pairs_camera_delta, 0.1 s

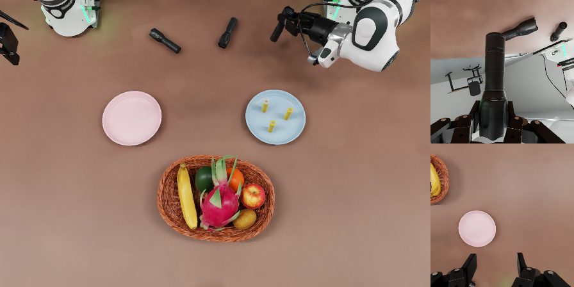R -423 -166 652, 0 29 96, -100 -1 0, 58. L 225 -409 1068, -71 -52 48, -70 51 -50, 38. Camera 1050, -2 -33 -94

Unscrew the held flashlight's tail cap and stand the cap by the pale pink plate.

R: position x=+39 y=-17 z=+9 rotation rx=-1.0 ry=+1.3 rz=+0.7 grip=+1 | L: position x=-13 y=+10 z=-10 rotation rx=-4.8 ry=-5.4 rz=+4.1 grip=-38
